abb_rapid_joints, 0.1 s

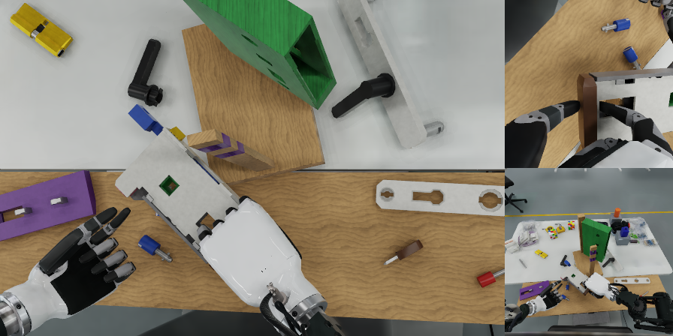R joints 35 -22 3 105 -131 -5 -29, 262 22 109, 7 37 -93, 59 73 34, 18, tips -3 117 203, -4 155 208, -13 120 143, -34 125 144, -52 130 146. L joints 17 34 -59 -115 -15 34 11, 288 166 118, 82 -57 -1, 3 6 -100, 40, tips 11 105 207, 12 165 213, 20 119 144, 41 125 145, 59 131 146. Camera 317 -162 859, 6 22 -97, 12 -97 -21
T_ROB_R: MoveAbsJ [34.6,-21.6,3.0,105.0,-130.6,-4.7,-29.3], vmax, fine, tool0;
T_ROB_R: g_MoveTo 17.8;
T_ROB_R: Set_thumb [-3.1,116.7,203.0];
T_ROB_R: Set_index [-3.8,155.2,208.2];
T_ROB_R: Set_middle [-12.8,120.2,143.4];
T_ROB_R: Set_ring [-33.8,124.5,144.4];
T_ROB_R: Set_little [-51.9,130.4,146.2];
T_ROB_L: MoveAbsJ [17.2,33.5,-59.0,-115.5,-15.5,34.1,10.7], vmax, fine, tool0;
T_ROB_L: g_MoveTo 40.2;
T_ROB_L: Set_thumb [10.6,104.6,207.0];
T_ROB_L: Set_index [12.4,165.2,212.7];
T_ROB_L: Set_middle [20.2,119.3,143.9];
T_ROB_L: Set_ring [40.6,125.4,144.9];
T_ROB_L: Set_little [58.5,130.7,145.6];

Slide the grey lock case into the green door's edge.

T_ROB_R: MoveAbsJ [34.8,-21.6,3.5,105.3,-130.7,-4.8,-29.2], vmax, fine, tool0;
T_ROB_R: g_MoveTo 0.0;
T_ROB_R: Set_thumb [-3.1,116.3,203.1];
T_ROB_R: Set_index [-3.8,155.6,208.4];
T_ROB_L: g_MoveTo 37.5;
T_ROB_L: Set_thumb [10.6,104.4,207.1];
T_ROB_L: Set_index [12.4,165.4,212.8];
T_ROB_L: Set_middle [20.2,119.3,143.8];
